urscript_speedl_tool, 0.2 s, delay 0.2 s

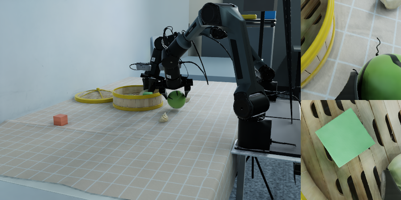R -13 322 1430, -27 93 -24, -63 2 78, 22. L 101 302 1296, 16 76 63, 99 -12 -10, 71. Camera 368, 0 24 97, 100 1 0

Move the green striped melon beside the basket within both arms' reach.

speedl(in_tool([-0.001, -0.002, 0.006, 0.00, -0.02, 0.02]), a=5) # right
rq_move(214) # right
speedl(in_tool([0.004, 0.006, 0.023, 0.00, -0.01, 0.02]), a=5) # left
rq_move(88) # left
